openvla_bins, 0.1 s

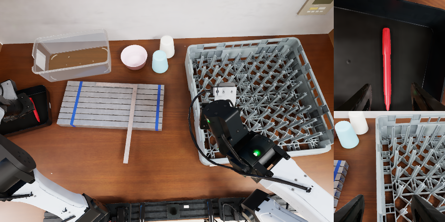R 140 -25 607, -2 -54 84, 100 -1 1, 47. L -547 -17 776, -22 -5 97, 86 -47 17, 40. Camera 795, 0 -37 -93

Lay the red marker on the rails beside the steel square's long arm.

131 129 127 128 128 128 133 128 128 128 128 128 128 112
